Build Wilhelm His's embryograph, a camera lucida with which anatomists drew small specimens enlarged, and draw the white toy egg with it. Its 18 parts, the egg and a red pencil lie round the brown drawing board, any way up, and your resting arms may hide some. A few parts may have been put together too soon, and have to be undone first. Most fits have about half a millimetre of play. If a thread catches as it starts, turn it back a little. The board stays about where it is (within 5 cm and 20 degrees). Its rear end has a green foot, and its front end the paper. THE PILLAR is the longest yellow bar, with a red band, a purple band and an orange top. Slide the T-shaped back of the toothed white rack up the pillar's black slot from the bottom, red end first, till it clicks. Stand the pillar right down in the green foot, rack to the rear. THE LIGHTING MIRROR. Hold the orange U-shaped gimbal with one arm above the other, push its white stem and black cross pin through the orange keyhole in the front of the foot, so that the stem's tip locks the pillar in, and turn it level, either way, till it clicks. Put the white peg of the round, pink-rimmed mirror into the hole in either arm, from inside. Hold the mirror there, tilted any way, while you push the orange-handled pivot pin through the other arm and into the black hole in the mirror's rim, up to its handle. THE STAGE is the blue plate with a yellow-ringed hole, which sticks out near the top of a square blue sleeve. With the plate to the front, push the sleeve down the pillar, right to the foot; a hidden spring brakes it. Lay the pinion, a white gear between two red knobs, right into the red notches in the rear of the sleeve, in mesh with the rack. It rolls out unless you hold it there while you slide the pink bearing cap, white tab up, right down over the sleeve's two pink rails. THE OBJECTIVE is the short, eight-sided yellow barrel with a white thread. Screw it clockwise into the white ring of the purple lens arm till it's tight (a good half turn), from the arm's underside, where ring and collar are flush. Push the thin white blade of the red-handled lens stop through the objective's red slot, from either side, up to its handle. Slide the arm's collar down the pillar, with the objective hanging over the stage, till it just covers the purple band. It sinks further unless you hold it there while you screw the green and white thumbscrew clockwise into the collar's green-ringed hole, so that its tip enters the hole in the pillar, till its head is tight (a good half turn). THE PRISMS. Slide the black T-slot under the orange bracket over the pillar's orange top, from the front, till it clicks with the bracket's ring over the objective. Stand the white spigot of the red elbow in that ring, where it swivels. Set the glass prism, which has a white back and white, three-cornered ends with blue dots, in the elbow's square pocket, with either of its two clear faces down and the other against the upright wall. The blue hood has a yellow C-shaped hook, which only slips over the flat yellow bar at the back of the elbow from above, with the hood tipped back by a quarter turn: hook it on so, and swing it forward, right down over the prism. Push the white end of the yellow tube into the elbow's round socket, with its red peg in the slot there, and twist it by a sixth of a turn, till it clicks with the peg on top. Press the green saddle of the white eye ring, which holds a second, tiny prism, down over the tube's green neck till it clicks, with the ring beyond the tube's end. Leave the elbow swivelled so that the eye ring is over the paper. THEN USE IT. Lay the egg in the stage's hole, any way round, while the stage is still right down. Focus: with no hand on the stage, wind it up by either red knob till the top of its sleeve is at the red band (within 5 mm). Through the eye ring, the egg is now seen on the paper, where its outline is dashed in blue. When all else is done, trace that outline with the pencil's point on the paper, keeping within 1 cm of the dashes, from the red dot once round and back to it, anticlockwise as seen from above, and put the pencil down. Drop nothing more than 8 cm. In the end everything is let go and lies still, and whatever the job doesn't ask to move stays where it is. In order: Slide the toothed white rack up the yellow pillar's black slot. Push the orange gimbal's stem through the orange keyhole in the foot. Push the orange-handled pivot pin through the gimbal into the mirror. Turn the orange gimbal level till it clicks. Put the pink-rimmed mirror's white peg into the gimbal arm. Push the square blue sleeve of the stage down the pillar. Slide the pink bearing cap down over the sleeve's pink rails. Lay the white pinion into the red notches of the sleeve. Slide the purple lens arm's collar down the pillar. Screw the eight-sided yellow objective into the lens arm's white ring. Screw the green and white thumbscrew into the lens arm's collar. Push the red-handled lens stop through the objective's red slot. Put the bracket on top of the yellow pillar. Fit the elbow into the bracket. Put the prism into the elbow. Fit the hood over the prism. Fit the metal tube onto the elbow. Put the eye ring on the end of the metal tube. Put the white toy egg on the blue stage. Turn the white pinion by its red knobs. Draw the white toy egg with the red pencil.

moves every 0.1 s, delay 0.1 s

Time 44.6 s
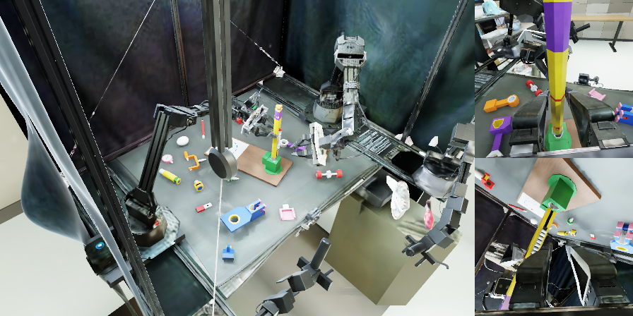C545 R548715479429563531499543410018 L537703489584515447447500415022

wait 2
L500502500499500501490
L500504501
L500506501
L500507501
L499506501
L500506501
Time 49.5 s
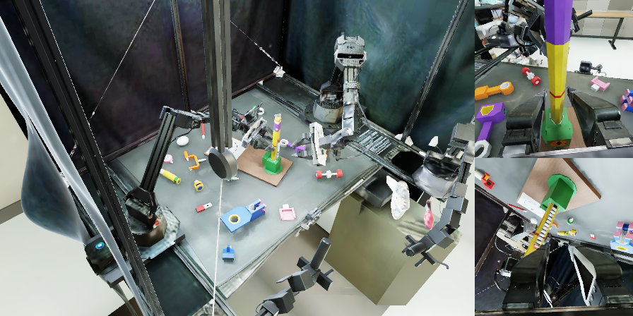C545 R548715479429563531499543410027 L537719489583516447446498416031

L486487514500498498500
L475486523500497498500
L477485523501497498500
L477485527500491501500
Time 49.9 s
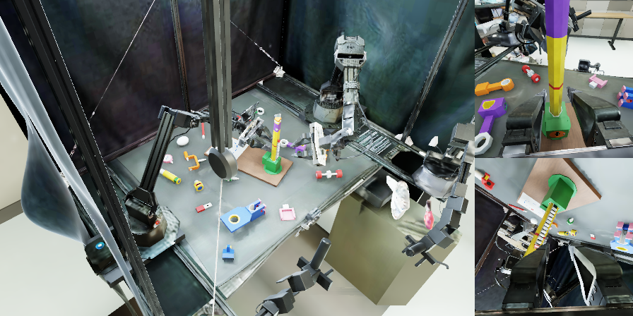C545 R548715479429563531499543410027 L532719492584516447447497415031

L480484529500485503500
L482482528500480504500
L484481526500477504500
L484483523499477504500
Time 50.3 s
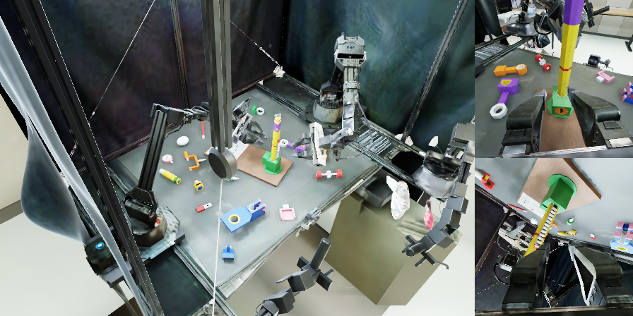C545 R548715479429563531499543410027 L526720501590521462463494407031

L483485521498477504500
L479487520497477504500
L475488520497477505500
L472490518497477505500
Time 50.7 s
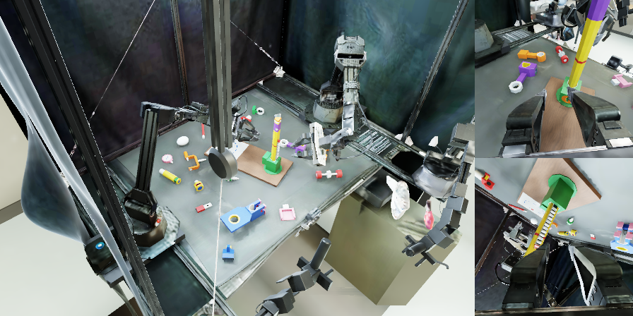C545 R548715479429563531499543410027 L520721507595529486489489401031

L470492517497477505500
R498500500 L467496514497477506500
R495500500499501500500 L466496512497477506500
R484502491496501496500 L469496509497480505500
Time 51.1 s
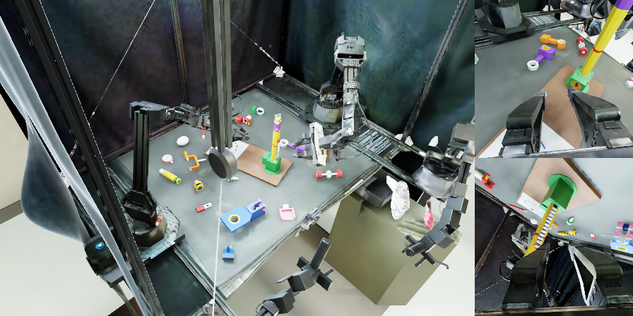C545 R548715479429563531499543410027 L509723510592539510516486402031

R474502481493500492500 L473495507498483504500
R467503473491500489500 L475496506499484504500
R477503480493500492500 L483493505499489502500
R477501479493499493500 L482493504500489502500
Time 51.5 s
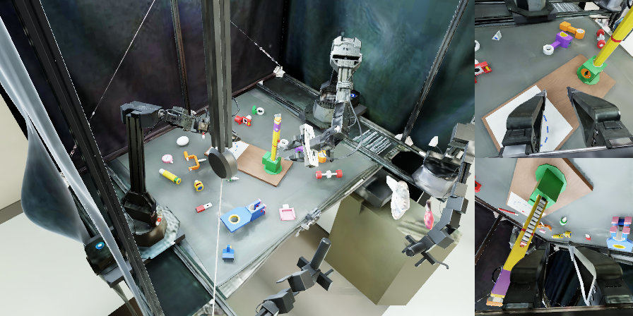C545 R539716474435571526502537407027 L500725512585547525536486408031

R475499475492496493500 L479494503500487503500
R468497471489496492500 L476494503500486505500
R462495475489497493500 L474494502501486506500
R461494477489496494500 L474494500501486506500
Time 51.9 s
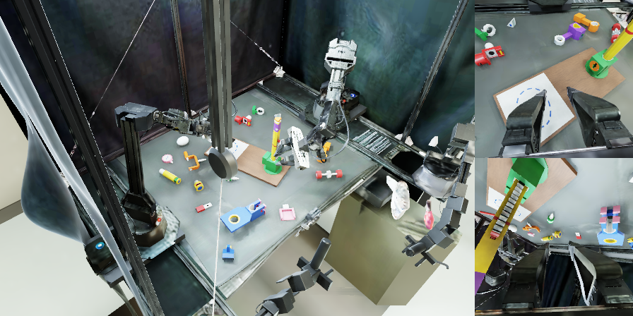C545 R530716467441579517509527404027 L493727511577553536548489413031

R461493478489496495500 L475494499502486506500
R460492481489496497500 L475494498502486506500
R459490484489496498500 L475493497502486506500
R459489486489495498500 L476493496502487506500
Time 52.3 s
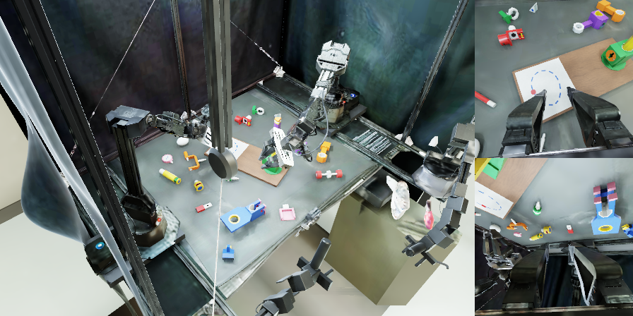C545 R517714461445583505516516403027 L483727511563560549563496423031

R472492490492497499500 L486493497502492503500
R471493495493498500500 L485493496502492504500
R467491495492496501500 L481493494502490505500
R460489496491496501500 L478491493503489507500
